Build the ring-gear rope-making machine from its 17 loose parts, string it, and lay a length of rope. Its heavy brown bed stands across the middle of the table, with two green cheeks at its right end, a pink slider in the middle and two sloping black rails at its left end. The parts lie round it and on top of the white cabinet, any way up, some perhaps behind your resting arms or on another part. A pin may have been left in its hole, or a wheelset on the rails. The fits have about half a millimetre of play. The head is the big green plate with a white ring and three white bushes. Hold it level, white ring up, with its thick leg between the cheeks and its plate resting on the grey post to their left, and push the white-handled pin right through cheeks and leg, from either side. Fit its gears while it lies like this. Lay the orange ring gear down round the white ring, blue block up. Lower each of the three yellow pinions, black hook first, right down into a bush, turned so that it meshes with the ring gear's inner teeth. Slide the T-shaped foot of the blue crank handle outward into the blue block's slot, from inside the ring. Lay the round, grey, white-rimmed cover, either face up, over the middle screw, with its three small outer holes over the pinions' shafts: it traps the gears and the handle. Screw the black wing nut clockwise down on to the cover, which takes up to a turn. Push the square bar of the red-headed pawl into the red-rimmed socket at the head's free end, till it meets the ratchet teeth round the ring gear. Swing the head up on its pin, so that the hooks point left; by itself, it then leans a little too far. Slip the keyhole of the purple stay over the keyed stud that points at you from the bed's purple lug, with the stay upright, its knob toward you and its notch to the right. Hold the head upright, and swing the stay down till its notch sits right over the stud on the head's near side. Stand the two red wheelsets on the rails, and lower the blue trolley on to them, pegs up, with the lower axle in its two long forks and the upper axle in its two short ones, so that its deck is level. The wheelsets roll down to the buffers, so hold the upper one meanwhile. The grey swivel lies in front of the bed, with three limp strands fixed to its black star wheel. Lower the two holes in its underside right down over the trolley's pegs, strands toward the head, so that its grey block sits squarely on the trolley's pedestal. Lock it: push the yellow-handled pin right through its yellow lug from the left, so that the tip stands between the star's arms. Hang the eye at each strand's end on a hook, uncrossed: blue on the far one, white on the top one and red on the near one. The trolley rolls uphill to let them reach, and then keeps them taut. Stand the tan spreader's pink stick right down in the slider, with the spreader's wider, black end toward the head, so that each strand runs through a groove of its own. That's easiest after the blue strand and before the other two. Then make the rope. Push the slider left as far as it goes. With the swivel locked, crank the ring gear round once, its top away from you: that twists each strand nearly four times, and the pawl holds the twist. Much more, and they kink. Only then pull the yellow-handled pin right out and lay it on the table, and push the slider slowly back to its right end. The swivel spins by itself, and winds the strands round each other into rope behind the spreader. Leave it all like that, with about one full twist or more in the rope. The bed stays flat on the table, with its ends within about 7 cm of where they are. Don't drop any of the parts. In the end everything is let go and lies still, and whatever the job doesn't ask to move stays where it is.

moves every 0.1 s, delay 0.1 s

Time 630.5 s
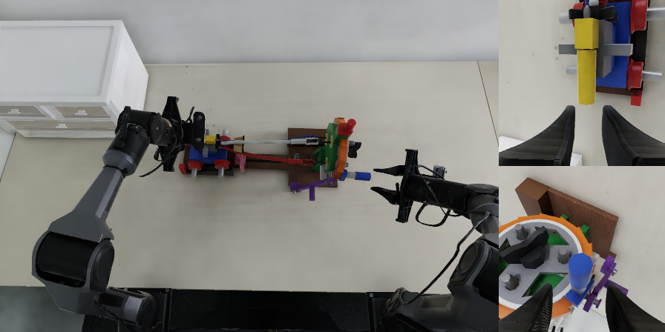C569 R566718326434562543492550414037 L450707349512592537495537407019

R494506504
R490510507
R488512508
R490508504
R490508501
R490508500
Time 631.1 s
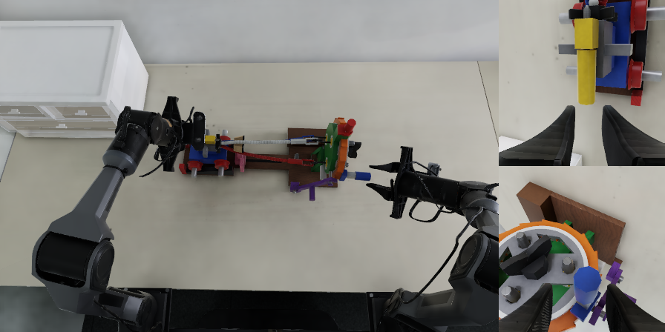C569 R564721330434561544490551414037 L450707349512592537495537407019

R489509500
R489509500500499500500
R491507499
R491507498
R491507498
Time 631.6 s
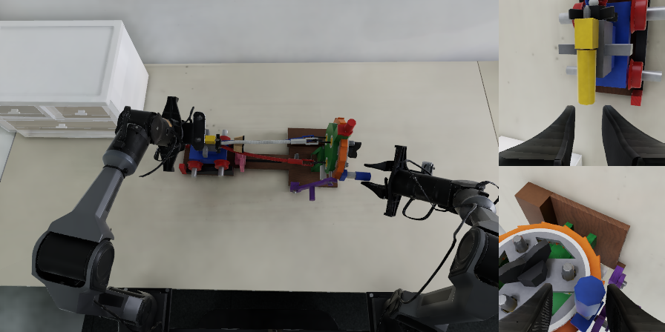C569 R562723332435561545490551415037 L450707349512592537495537407019

R491507497
R493505497
R495504496
R495503495
R496503495
